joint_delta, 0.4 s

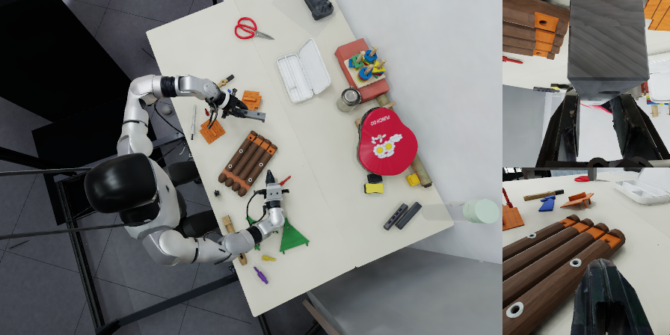R joints -58 -29 80 62 78 -33 60, 361 -30 57, 25 95 -18, 97 -26 -2, 0. L joints -48 79 -36 -2 107 -44 16, 357 193 113, 60 -39 -70, 54 84 -1, 24. Camera 240 -160 1040, 7 17 -98, 93 -37 0

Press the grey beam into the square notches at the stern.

R491497501490500501498500 L344388315563556539551488
